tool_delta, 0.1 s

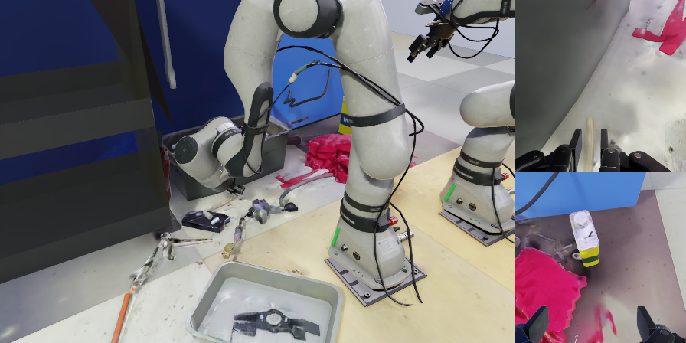R 563 341 1244, -19 88 43, 89 -2 45, 89. L -77 694 949, 28 77 57, 86 6 -50, 23. Camera 724, 0 54 84, 100 0 0

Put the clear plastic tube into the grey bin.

L495498508501500500501
